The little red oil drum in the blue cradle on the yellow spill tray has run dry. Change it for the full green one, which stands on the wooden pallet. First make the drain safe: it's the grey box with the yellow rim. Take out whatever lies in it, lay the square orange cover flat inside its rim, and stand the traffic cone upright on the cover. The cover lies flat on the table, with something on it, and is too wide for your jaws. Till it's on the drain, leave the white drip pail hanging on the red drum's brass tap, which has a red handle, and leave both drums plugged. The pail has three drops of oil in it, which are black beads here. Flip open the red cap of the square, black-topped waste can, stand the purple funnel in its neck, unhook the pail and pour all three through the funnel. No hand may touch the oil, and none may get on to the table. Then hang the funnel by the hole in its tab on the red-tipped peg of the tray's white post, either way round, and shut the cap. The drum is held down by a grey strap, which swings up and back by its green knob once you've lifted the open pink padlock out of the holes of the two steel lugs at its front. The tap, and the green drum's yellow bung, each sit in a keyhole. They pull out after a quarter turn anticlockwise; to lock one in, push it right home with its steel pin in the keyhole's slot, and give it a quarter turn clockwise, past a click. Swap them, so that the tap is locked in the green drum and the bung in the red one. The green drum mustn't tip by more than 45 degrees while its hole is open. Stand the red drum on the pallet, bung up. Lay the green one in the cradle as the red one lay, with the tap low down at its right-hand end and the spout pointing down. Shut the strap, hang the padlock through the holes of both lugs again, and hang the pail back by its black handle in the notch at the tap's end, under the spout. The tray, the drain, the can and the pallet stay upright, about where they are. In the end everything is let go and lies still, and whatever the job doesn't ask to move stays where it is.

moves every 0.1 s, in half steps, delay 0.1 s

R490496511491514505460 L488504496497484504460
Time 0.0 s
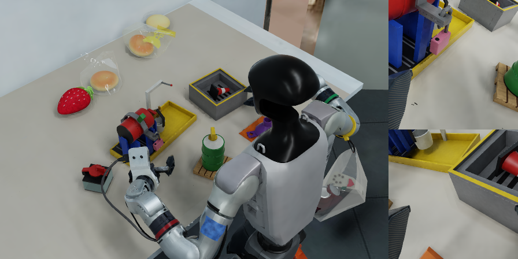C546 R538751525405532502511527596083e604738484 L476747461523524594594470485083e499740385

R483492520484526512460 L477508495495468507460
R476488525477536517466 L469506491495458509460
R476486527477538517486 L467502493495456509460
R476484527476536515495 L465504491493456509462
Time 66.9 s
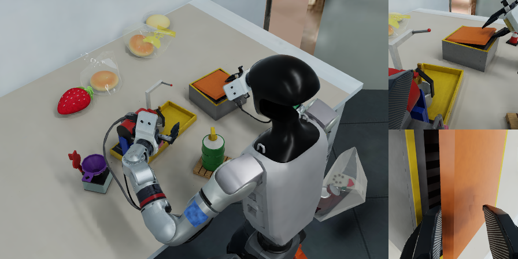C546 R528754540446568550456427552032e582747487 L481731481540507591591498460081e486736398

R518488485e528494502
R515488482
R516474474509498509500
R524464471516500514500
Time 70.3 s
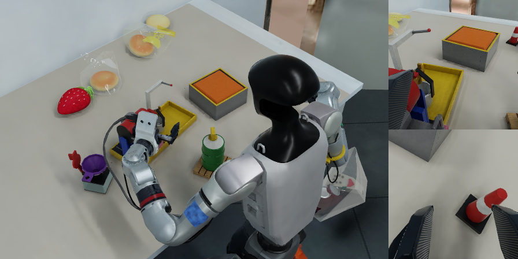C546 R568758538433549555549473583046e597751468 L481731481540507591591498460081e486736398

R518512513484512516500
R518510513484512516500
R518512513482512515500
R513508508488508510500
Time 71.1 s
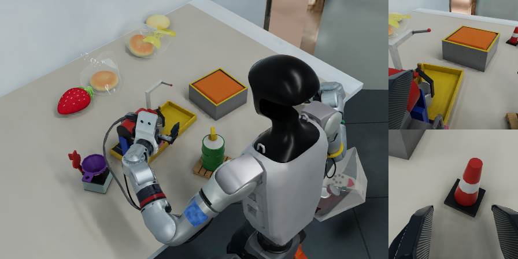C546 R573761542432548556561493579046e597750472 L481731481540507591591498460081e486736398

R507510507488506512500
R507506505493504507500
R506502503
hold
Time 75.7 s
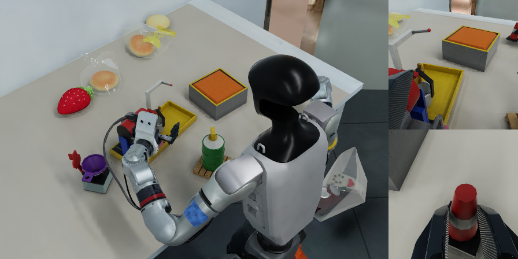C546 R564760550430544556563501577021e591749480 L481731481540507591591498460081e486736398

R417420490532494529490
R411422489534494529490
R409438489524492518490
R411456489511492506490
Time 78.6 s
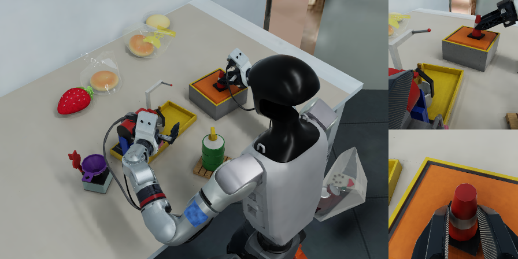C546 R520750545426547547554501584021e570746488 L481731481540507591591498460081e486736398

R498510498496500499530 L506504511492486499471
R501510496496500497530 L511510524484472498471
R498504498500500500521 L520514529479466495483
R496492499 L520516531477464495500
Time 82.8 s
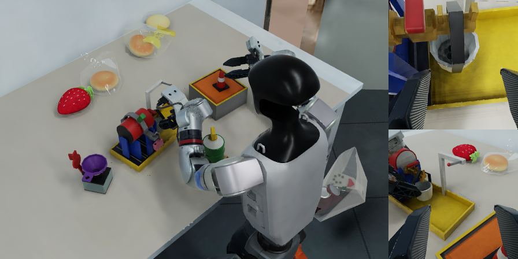C546 R522729531401515497497503600050e583741494 L480756506448569551570500572054e501738442

L482528512500472498500
L477528505500472500500
L479524507500474500500
L480524509500474500500
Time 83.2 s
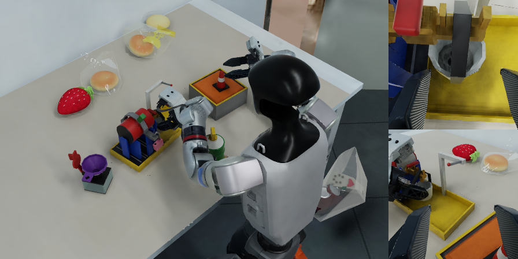C546 R522729531401515497497503600050e583741494 L477760508441569542557499582054e503737445

L483520504500482500500
L484518500500484500500
L484514502500486500500
L484512502500486500500
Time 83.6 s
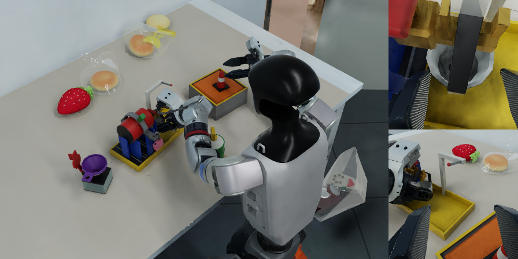C546 R522729531401515497497503600050e583741494 L475763509436569535547499588054e505735448

L484514502500486500500
L484514502500486500500
L486512500498488500500
L490510497498492500500
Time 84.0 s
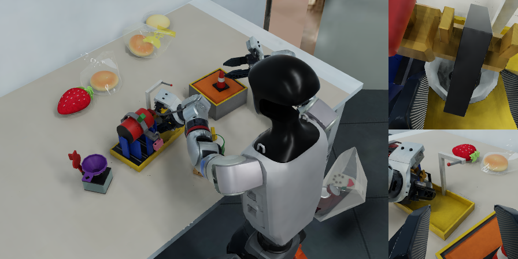C546 R522729531401515497497503600050e583741494 L473765510435569531541499591054e506732450

L496506497
hold
hold
hold
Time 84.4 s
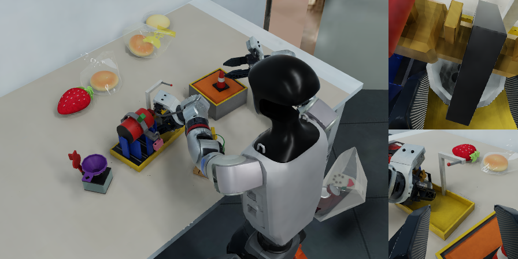C546 R522729531401515497497503600050e583741494 L472766510434570529539499592054e506731451

hold
L498498500500500502481
L498500500500500500481
L500500500500502500489
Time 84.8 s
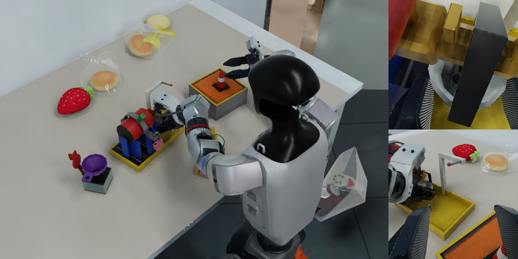C546 R522729531401515497497503600050e583741494 L472766510434569529539499592045e506731451

L500500500500502500491
L500500500500500500491
L498502500500500500492
hold
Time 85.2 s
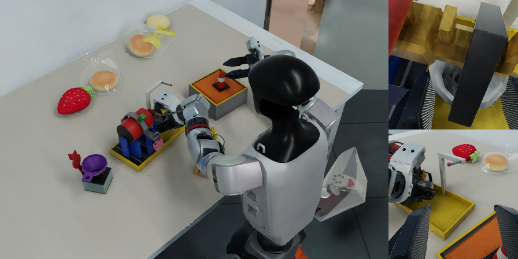C546 R522729531401515497497503600050e583741494 L472766510434569529540499592044e506731451

hold
hold
hold
L506494503507498491490
L511488508515498480490
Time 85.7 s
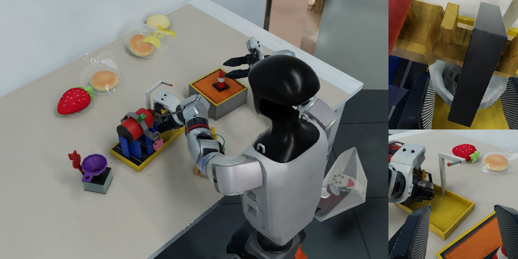C546 R522729531401515497497503600050e583741494 L472766510434569530540499592044e506731451

L518482515522502473490
L518480517524508473490
L516484514521510481490
L512488512514510486490
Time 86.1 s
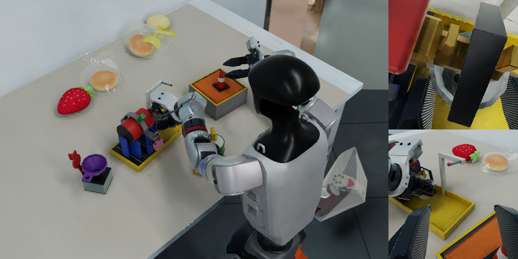C546 R522729531401515497497503600050e583741494 L474763512443573538540484590044e505733449

L518492515507518491490
L522496517503526494490
L523498520503528496490
L524500518501528496490
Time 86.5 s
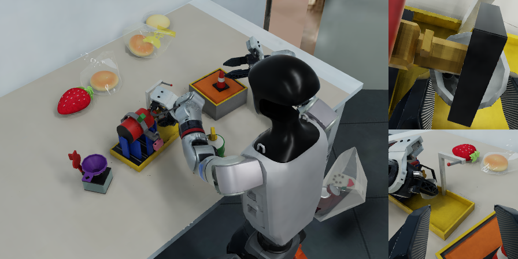C546 R522729531401515497497503600050e583741494 L476762514451574547548478585044e504734448

L518500513500520498490
L513498506500514498490
L521498495500520498490
L530496486502530498490
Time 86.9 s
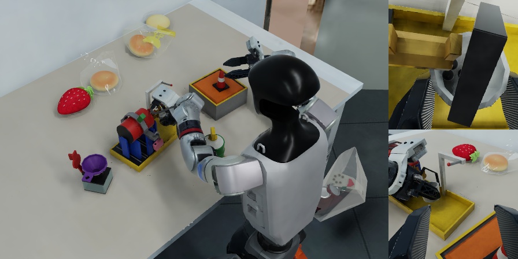C546 R522729531401515497497503600050e583741494 L479762515457574552557478579044e502734447

L542496478502540498490
L548494475502546498490
L552492477500548498490
L546492478500546498490
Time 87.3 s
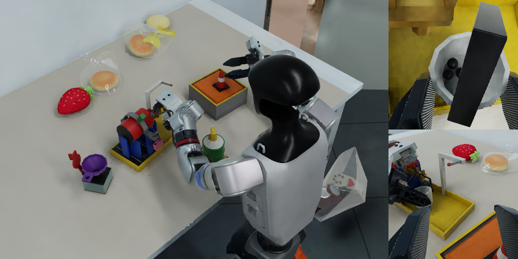C546 R522729531401515497497503600050e583741494 L484763511469574559573478565044e500738442

L539482483500542500490
L531476484500540502490
L530466486501544504490
L528458488501546506490
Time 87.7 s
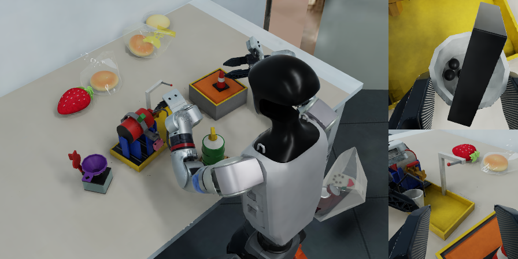C546 R522729531401515497497503600050e583741494 L489760507483574565587481545044e497738439

L528454488501548508490
L528456486501548508490
L524460477499548506490
L524464471499550506490e451458477
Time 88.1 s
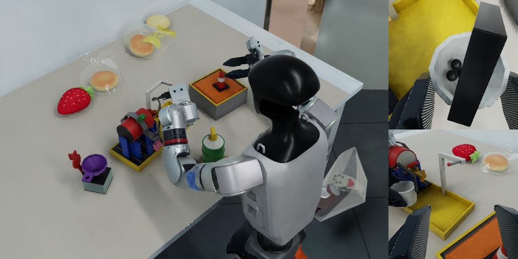C546 R522729531401515497497503600050e583741494 L492752505497574568598488516044e490733437

L518476448499550504490e444464453
L511490427500548502490
L518496448501534496490
L508500449500526498490
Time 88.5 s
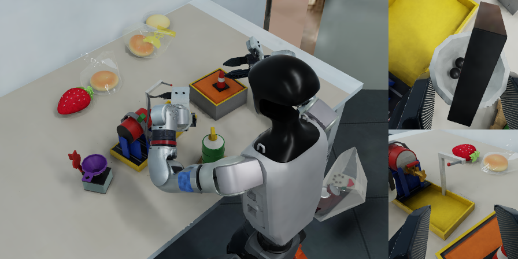C546 R522729531401515497497503600050e583741494 L494750495512575565599492492044e482728430

L495502441503522496490e469480425
L481506424502522498490e465470398
L492506428505528497490
L498504431505528495490
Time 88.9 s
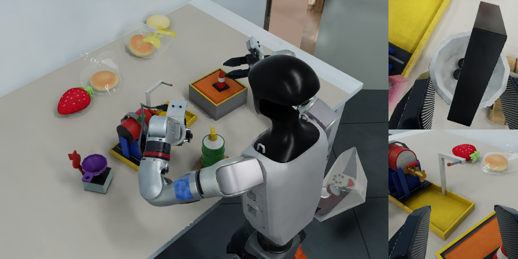C546 R522729531401515497497503600050e583741494 L492752481524576560596490475044e477724414

L490502432507526497490
L471494437506518499490
L457486447508512499490
L443482449508506499490
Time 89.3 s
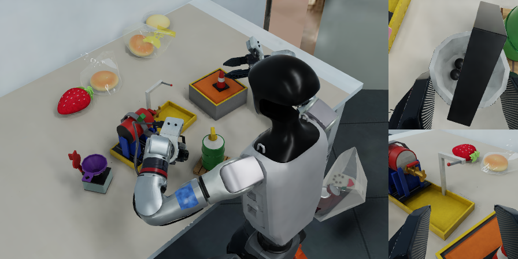C546 R522729531401515497497503600050e583741494 L490755469532576556593487464044e477719401

L455480473510502501490
L442476481510494501490
L432472484510488501490
L407474472506480503490
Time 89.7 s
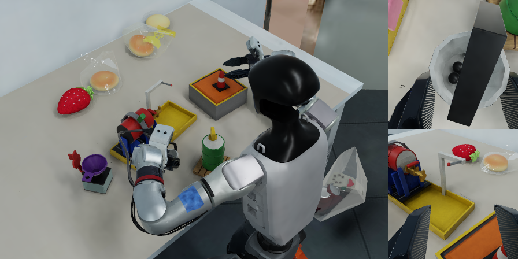C546 R522729531401515497497503600050e583741494 L482754461534574557592486463044e479714392

L430476482506486503490
L428474481506486503490
L423474476506484503490
L406472468506480503490
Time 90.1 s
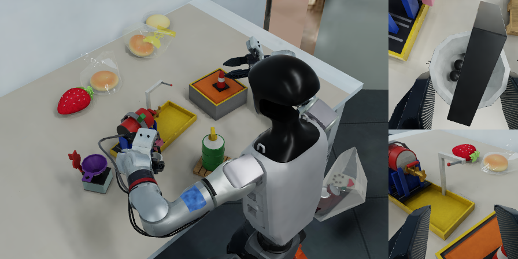C546 R522729531401515497497503600050e583741494 L473752458532574559594486468044e480711390

L427476477506484503490
L427476475505484505490
L421474472503484505490
L410472467503482505490
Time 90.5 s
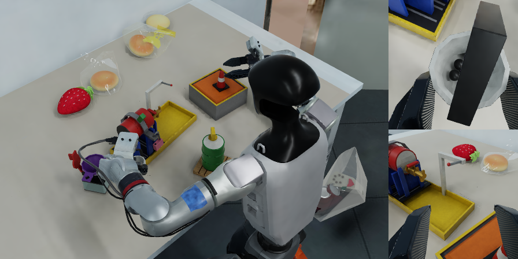C546 R522729531401515497497503600050e583741494 L460749453527573563596487475044e480710390

L427478473504484503490
L441484473502486500490
L447484476502488500490
L449482478504488503490
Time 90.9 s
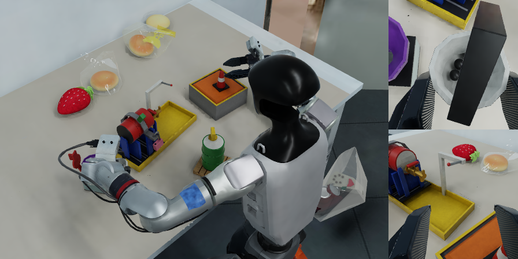C546 R522729531401515497497503600050e583741494 L450747450523573564597487480044e479710392

L455488477502488500490
L462488480502488500490
L468488485504490501490
L472488486504492503490
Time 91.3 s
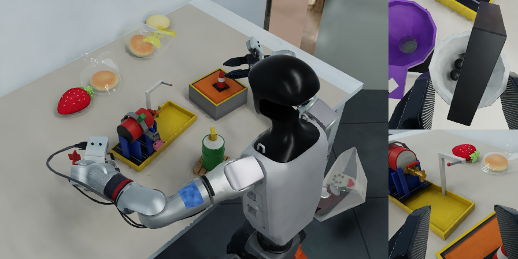C546 R522729531401515497497503600050e583741494 L446746447521574565598487484044e478710394

L473488488504492503490
L473488488504492501490
L473488488504492501490
L479490489502492500490
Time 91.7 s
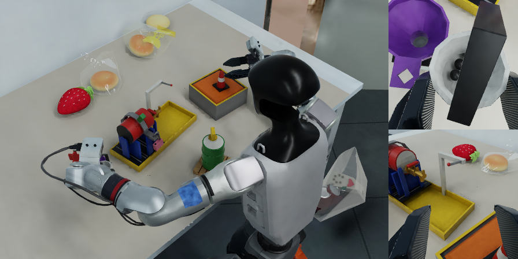C546 R522729531401515497497503600050e583741494 L443746446519573565598487485044e477711396

L485492490502494500490
L489492492502494500490
L489490494504494501490
L490490497504494501490
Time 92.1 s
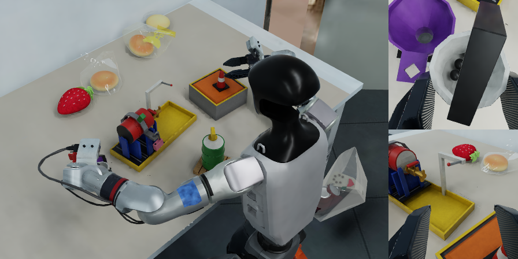C546 R522729531401515497497503600050e583741494 L441746445519574565598487486044e477711397

L490490497504494501490
L492490497504496503490
L494494497
L496496497
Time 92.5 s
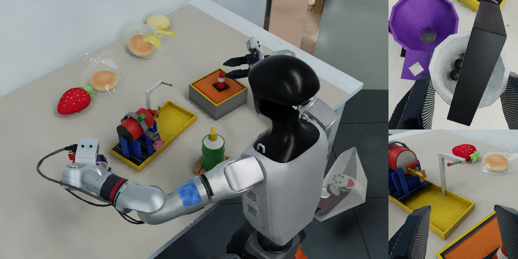C546 R522729531401515497497503600050e583741494 L440745445518573566598487488044e477711397

hold
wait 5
L484492512496504516490
L466486525491508531490
L455486532484510542490
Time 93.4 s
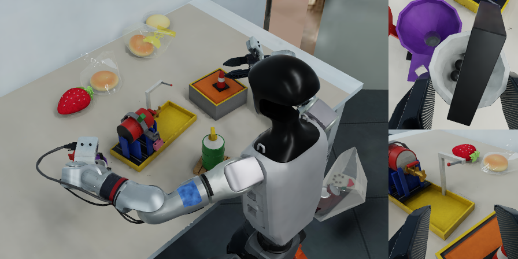C546 R522729531401515497497503600050e583741494 L439743447514573566599493487044e477710397

L453494528480510541490
L452494525479510543490
L452494527479510543490
L456496526480510541490
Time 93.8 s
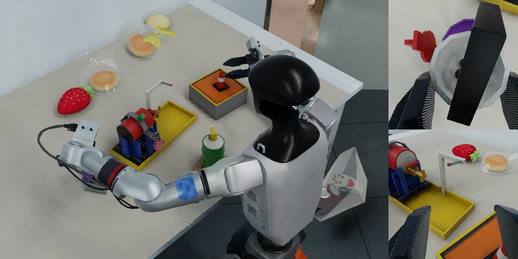C546 R522729531401515497497503600050e583741494 L430738454496580559596521479044e475708405

L458494524482510540490
L467498515483506536490
L478502513485506534490
L489504508486504538490
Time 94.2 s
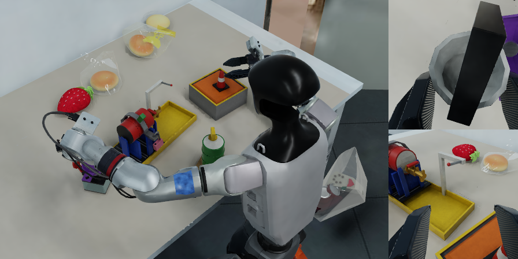C546 R522729531401515497497503600050e583741494 L424737457482582554589537474044e474707408

L495504505488502543490
L501504508487502545490
L502500512489504547490
L501498510489502549490
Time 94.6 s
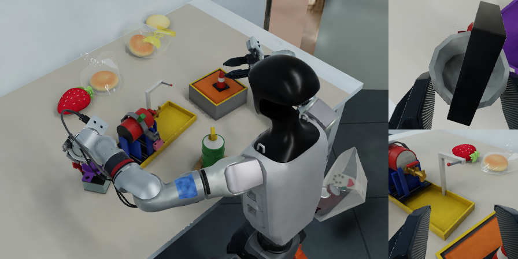C546 R522729531401515497497503600050e583741494 L423739456463580548578555469044e475708402

L499498506488502551490
L499496506488500551490
L497496504488500551490
L499498506490500551490
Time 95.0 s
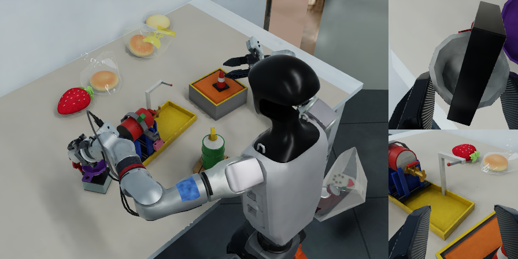C546 R522729531401515497497503600050e583741494 L423740457440568542557573463044e476710399

L497498504490500551490
L501498504490500553490
L503496507490502553490
L505496505488502553490
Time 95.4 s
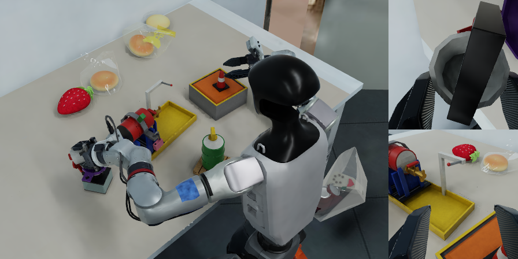C546 R522729531401515497497503600050e583741494 L423742457425554539538583459044e477712398

L505492505490500553490
L507494505490500553490
L509496505490502553490
L509496505488502551490
